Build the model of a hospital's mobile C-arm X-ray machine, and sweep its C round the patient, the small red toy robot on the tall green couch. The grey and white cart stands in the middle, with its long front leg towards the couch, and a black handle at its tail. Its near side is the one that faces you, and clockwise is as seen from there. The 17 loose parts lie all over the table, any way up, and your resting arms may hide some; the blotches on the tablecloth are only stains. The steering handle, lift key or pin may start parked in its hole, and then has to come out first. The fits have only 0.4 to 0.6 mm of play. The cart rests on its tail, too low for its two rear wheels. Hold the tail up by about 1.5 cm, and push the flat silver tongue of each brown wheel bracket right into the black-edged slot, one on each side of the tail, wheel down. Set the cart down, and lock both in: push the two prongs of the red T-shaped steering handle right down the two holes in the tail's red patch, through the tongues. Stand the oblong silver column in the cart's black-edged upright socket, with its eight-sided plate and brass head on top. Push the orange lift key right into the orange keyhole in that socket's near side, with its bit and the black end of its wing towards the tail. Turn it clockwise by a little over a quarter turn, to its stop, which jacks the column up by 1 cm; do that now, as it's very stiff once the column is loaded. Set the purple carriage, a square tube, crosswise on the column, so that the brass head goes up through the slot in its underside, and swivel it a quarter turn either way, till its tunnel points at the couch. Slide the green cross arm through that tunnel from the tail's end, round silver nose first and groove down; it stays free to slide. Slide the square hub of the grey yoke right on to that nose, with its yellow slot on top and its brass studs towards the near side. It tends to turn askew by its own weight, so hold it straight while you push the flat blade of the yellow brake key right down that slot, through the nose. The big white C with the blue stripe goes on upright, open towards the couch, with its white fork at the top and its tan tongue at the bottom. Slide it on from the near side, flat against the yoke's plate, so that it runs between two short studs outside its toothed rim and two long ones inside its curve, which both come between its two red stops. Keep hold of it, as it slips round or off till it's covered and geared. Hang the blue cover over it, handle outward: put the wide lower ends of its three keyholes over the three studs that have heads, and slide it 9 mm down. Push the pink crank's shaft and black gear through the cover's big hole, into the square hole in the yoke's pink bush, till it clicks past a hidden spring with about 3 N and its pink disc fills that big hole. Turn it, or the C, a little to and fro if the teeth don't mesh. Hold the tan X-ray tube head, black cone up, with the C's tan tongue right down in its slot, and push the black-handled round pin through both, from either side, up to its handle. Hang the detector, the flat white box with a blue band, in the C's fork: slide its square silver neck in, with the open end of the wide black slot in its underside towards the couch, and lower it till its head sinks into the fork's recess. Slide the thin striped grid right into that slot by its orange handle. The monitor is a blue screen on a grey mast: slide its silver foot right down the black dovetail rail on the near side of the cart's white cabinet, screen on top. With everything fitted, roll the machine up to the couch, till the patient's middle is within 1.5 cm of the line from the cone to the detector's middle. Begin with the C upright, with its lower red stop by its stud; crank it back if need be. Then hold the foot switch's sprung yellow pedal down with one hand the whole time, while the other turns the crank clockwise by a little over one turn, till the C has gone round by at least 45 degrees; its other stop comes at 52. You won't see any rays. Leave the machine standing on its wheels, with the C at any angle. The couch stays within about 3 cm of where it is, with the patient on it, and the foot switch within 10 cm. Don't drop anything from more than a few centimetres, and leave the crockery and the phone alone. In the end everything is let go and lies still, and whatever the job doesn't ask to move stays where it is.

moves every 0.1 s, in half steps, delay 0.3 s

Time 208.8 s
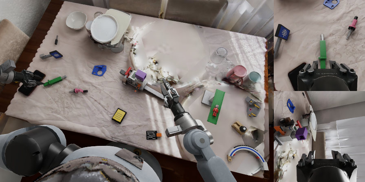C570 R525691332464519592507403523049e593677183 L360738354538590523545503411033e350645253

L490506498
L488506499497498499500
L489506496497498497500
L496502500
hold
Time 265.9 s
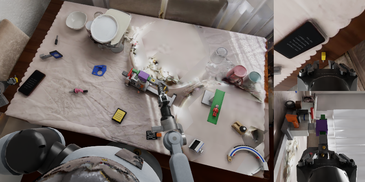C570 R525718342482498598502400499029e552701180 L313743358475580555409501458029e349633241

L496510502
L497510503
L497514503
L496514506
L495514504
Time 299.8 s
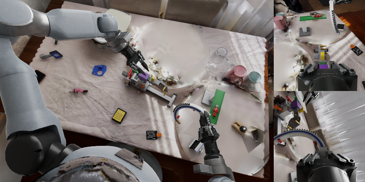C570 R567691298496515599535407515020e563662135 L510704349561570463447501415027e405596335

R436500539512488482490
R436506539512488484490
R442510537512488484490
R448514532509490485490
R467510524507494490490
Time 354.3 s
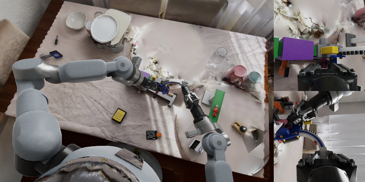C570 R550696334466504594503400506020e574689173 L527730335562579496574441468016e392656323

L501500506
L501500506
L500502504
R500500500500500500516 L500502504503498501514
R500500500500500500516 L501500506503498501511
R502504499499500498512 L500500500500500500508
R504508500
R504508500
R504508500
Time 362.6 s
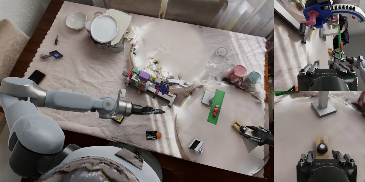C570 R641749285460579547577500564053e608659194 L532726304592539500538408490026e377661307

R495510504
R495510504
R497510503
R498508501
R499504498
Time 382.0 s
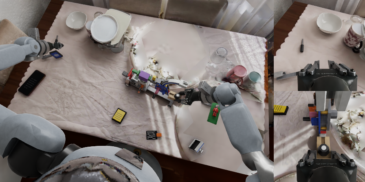C570 R550741329444580522543505590038e603665225 L382729410509579561599488500026e358610298

L458520528502494505500
L468514525502496505500
L467516524502496505500
L474518520502496504500
L475512518
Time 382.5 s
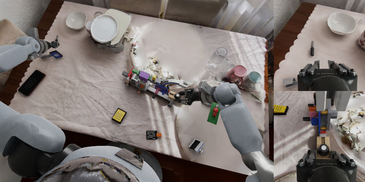C570 R550741329444580522543505590038e603665225 L370736418501579562600496504026e358620300

L481508515501496502500
L483506512
L491504509
L491504509501500502500
L491504509
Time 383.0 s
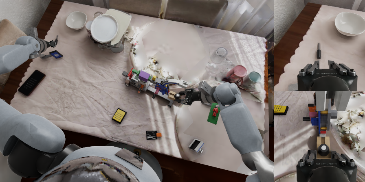C570 R550741329444580522543505590038e603665225 L366740421498578562600498506026e359626301

L491508509501498502500
L489506509
L494504505
L495500502
hold
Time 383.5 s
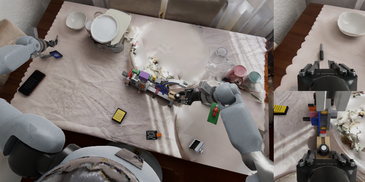C570 R550741329444580522543505590038e603665225 L363742423496578563600500506026e360628302

hold
L500504504
L500510509
L499510507
L497508508
L498508510
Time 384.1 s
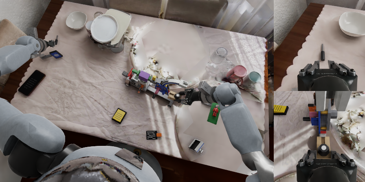C570 R550741329444580522543505590038e603665225 L363743424496578563600500507026e361630302

L500512509
L498512510
L496510511
L498510510
L498510510503500501500
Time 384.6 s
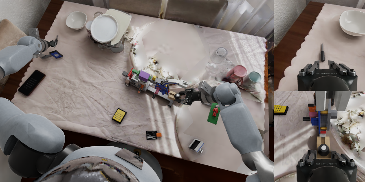C570 R550741329444580522543505590038e603665225 L363745426496578563600500506026e362634303

L498512510
L500512509
L498512510
L497510508
L496510506
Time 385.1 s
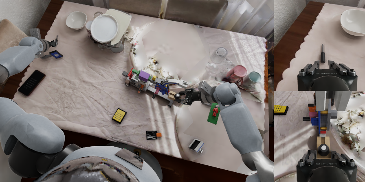C570 R550741329444580522543505590038e603665225 L363748428496577564600500506026e364638304

L497512508
L499512507
L499512507
L496510506
L498510505
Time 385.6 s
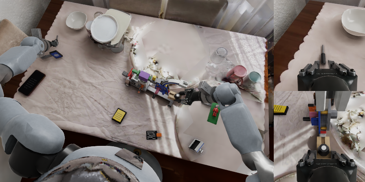C570 R550741329444580522543505590038e603665225 L362751430496577564600500506026e366642306

L497506503
hold
L497500499500500500474
L499500498499500498474
L499502498499500498484
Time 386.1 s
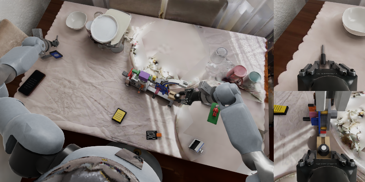C570 R550741329444580522543505590038e603665225 L362752431496577564600500506026e367644307

L499502498498500501487
L499502498498500501487
L500502500500500500487
hold
hold
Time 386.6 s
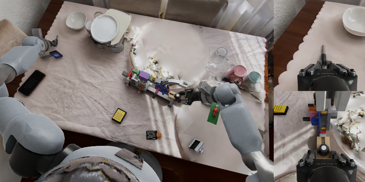C570 R550741329444580522543505590038e603665225 L362752431496577563600500506013e367644307

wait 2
L499494498
L499488498
L505468498498498501490
L514452496
L539432494499496503490
L554428485496492506490
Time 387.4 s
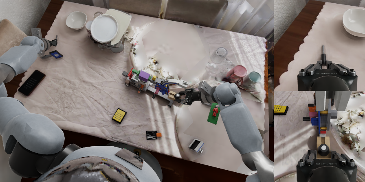C570 R550741329444580522543505590038e603665225 L361750431495578563600500507013e366641306

L592432475495492502490
L605436471496492502490
L600452469498494501490
L588466472
L577474470500498500490
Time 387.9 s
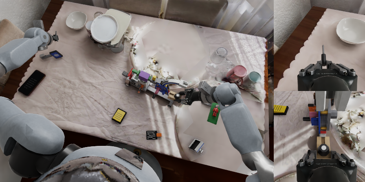C570 R550741329444580522543505590038e603665225 L373733426485579560598505517013e362631304

L549480482
L553486481
L555486471502498499490
L572486466
L551490477
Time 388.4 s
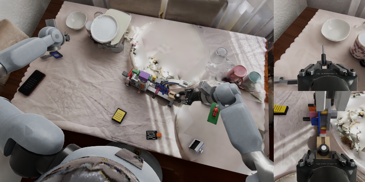C570 R550741329444580522543505590038e603665225 L388727420483579559598506520013e361629303

L549492476503500497490
L556494468
L573498457502502495490
L550500469
L544502467501504497490
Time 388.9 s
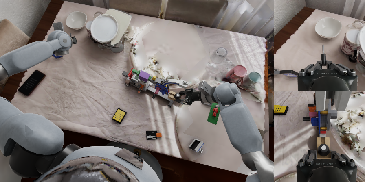C570 R550741329444580522543505590038e603665225 L400725414483578560597504522014e361628303

L549502463503502497490
L566504451502504495490
L546504466502504495490
L544504467502506495490
L547504459504504494490
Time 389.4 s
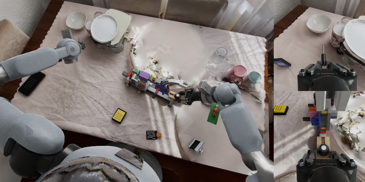C570 R550741329444580522543505590038e603665225 L415725404487577562598499521014e361628303

L560506449503506492490
L542506462500506496490
L540504462502506495490
L547504457503506492490e497508493
L558508443502508490490e497510493
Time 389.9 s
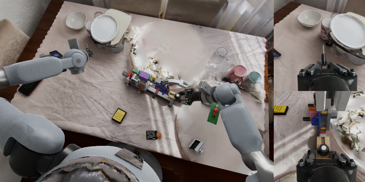C570 R550741329444580522543505590038e603665225 L426727395494576565598493517014e360629302

L543502463501504493490
L542502462501506493490
L546502455505508491490
L555508441502510490490
L538506457501508493490
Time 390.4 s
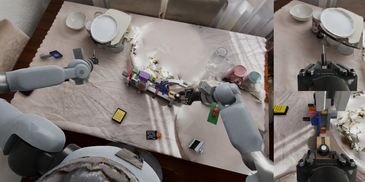C570 R550741329444580522543505590038e603665225 L436727386502574567598486513014e360630301

L539502459500508491490
L542504453501508488490
L552506440501512487490
L534504459500508491490
L532502459500508491490
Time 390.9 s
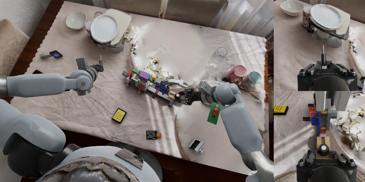C570 R550741329444580522543505590038e603665225 L446728376511572568597479506014e360630301

L542502451501510488490
L549506434499512487490
L535504456499508492490
L534502459498510490490
L542500451500512485490
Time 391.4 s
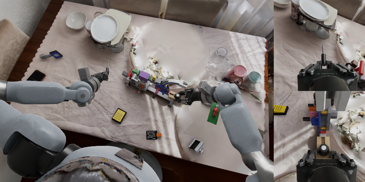C570 R550741329444580522543505590038e603665225 L457729362526569568595468497014e359630300

L545502438498514486490
L531502456498510490490
L531500458497510488490
L540500447496512486490
L545502438495514485490
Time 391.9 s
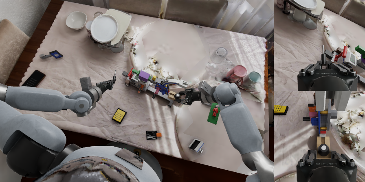C570 R550741329444580522543505590038e603665225 L467730351539566564590458489014e359631300

L530500460497510488490
L529500461495510489490
L539496450493514485490
L545500438490518483490
L529502461493510490490
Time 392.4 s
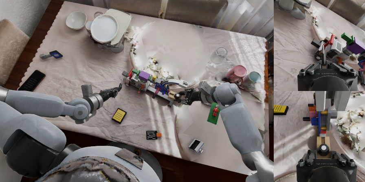C570 R550741329444580522543505590038e603665225 L476730340553562557583447481014e359632299

L525502467494510492490e496512491
L538500452491516484490
L542498451490516483490
L542502453487516486490
L547502448485516485490
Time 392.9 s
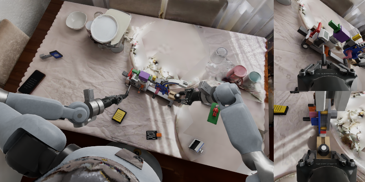C570 R550741329444580522543505590038e603665225 L485729329566559546573437475014e359633298

L544498456489514485490
L546502460487514486490
L552504459485514485490
L552502464487512486490
L554508469487508486490
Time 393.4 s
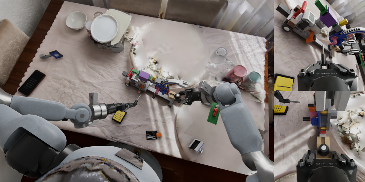C570 R550741329444580522543505590038e603665225 L498729314581552527558423474014e359641296

L560510473487506486490
L564514476487504486490
L564516487492498486490
L566522495494492487490
L567522498495490489490e542588462
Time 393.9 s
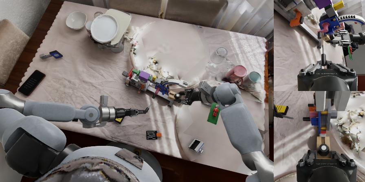C570 R550741329444580522543505590038e603665225 L513730305589543515545413480014e364657292

L561522508500486491490e542580457
L547520516501484493490
L534520513502486495490
L528516509502488495490
L519512504501492497490
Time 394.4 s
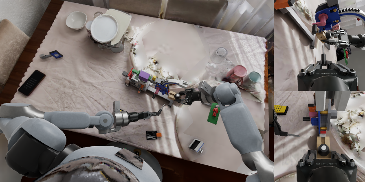C570 R550741329444580522543505590038e603665225 L530735306591534523537408486014e374676285

L514510507502494499490
L514508511
L513506510499496498490
L511504510501494497490
L511506510501494497490
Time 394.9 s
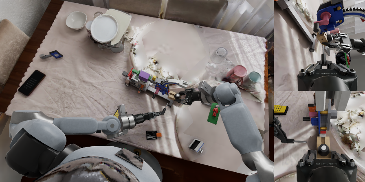C570 R550741329444580522543505590038e603665225 L535737307590531530536407488014e380683281

L509506505
L505504506
L506500508
L503500507
L502500504
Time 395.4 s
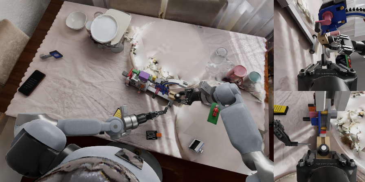C570 R550741329444580522543505590038e603665225 L537738309590529533535407489014e382686279

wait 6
L500500504
L501500506
L502500510
L502500510
L503500512
L505500511
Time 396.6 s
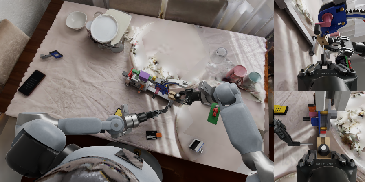C570 R550741329444580522543505590038e603665225 L538738311590529533535407488014e383686280

L504500509
L502500505
L503502503
L504502505
L506502508
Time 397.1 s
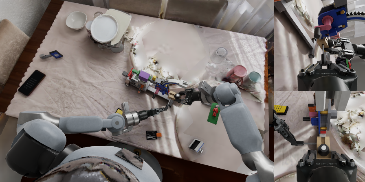C570 R550741329444580522543505590038e603665225 L539738313590529533535407488014e384687281

L507502510502498499490
L508500512
L508500512502496499490
L508500514
L508500512
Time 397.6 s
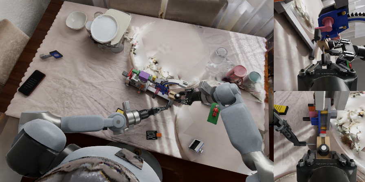C570 R551741329444580523544505590038e603665225 L540739315589529534535407488014e386688281

L505500511
L505500511
L506500513
L506500513
L506500513
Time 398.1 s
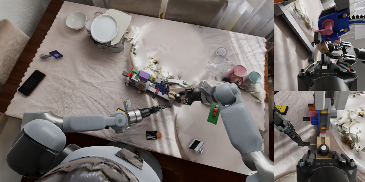C570 R551741329444580523544505590038e603665225 L542739318589529535535407488014e388689282

L506500513
L505500511
L505500511
L505500511
L504500509
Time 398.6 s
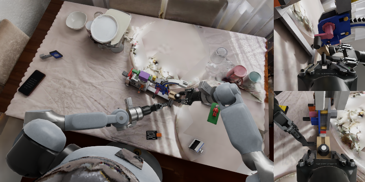C570 R551741329444580523544505590038e603665225 L543739321589529535535407488014e389689283

L503500507
L502500505
Le502504490
Le500504491
hold
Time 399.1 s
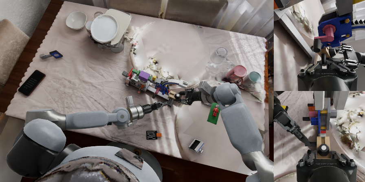C570 R551741330445580523544505590038e603665225 L544739323589529535535407488014e390690283

hold
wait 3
R497500499498500501516 L499498503500498500516
R497500499498500501516 L499498503500498500516
R498500501500500500514 L499498503500500500513
R508502503501500497505
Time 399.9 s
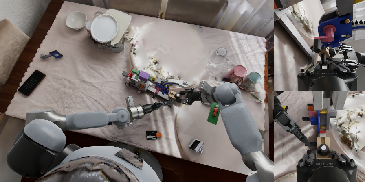C570 R551741330445580523544505590038e603665225 L544739323589529535535407488015e390690282

R508504503
R510504502
R509506500
R509506500 L497498497
R509506500 L494496496
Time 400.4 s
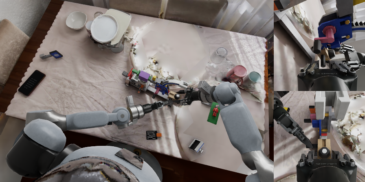C570 R549740329443579522543506590053e603665226 L544739323589529536535407488028e390690282

R509506500 L483494490
R510508502 L475492487
R509506500 L466482482
R507504501 L461470480
R507500501 L469450479503504497500
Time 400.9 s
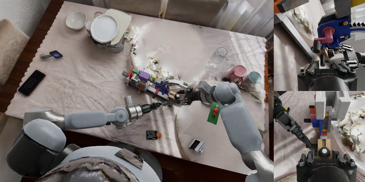C570 R549741329444580522543505590053e603665226 L541738322589529535535407488028e387688282

R509496500 L479434478505508496500
R509496500 L490450487503506497500
R512490497 L499448487503506497500
R515482495 L504440485503508497500e486486502
R518478496 L506428489504508494500e486484502
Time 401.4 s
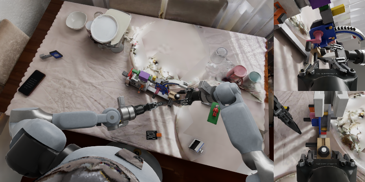C570 R550741329444580522543505590053e603665225 L534728319590527533533407485028e378681283

R522472495501504502500 L508428488504510494500
R524468489501506502500 L507428486505512496500
R526468489501508502500 L509424490506510495500
R518470481501512502500 L508426488506510495500
R517474475502516504500 L509426485504512494500
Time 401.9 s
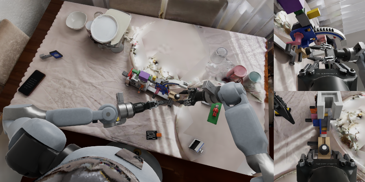C570 R554735327444580523544506589053e605663221 L535711315594522526528406479028e375676286

R515478469501516506500 L510426487504512494500e495488509
R511484466501522506500 L510426487506512495500e497492508
R509486465501526506500 L510426487508512494500
R505492458499524507500 L510428487508512492500
R506492460501524506500 L509428485506514493500
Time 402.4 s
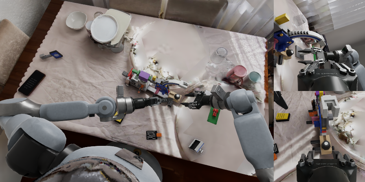C570 R558728322444577530555507584053e608660211 L537695313597517518522406473028e373672290

R506494460501524506500 L509426485506516493500
R506496460501524506500 L510428487508514494500
R508498455501528508492e502466420 L511432484508514494500
R509498446500534511492e499452410 L510432483508516492500
R511502436498536510493 L509450490508512492500e510506509
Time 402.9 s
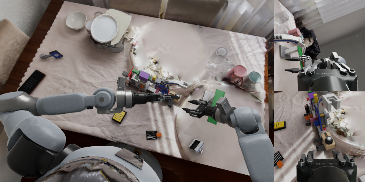C570 R560726313448574543571510569053e608658192 L539677309599511506513407466028e373669294

R507502438500534509500 L506472495505508496500e510510502
R508502439500534509500 L503490497
R507504438500536509500 L500498504
R507506438500536509500
R504508435499534512500
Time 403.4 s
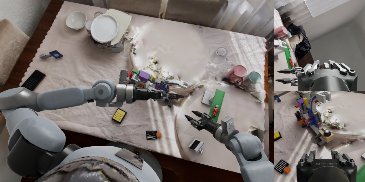C570 R562724302457568559588517544044e608646172 L541665306600506496504408460028e375669298

R505510437499534512500
R506514434496536511500
R504514435496536511493
R504514435499534512493
R504516435499534512493
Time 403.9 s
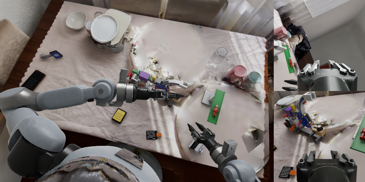C570 R565724288473563573596526513044e607626162 L541664306600506496504408460028e376669298

R506518434496536511500
R502516436497536512500
R503516437499536512500
R505522437499536512500
R504524435498536514500
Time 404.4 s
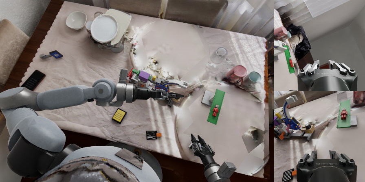C570 R568726273494560580591536479036e607615162 L541664306600506496504408460028e376669298

R504526441497532512500
R502524451498526510500
R502520460499522507500
R501516473497514503500
R499514478497510503500
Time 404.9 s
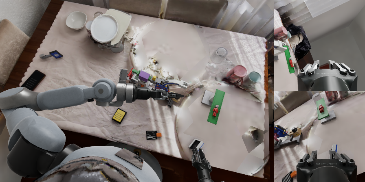C570 R570729261511560579578544456036e608616162 L541664306600506496504408460028e376669298

R503512481500510504500
R501514478500512504500
R503512481499510503500
R502512484495506502500
R503506492
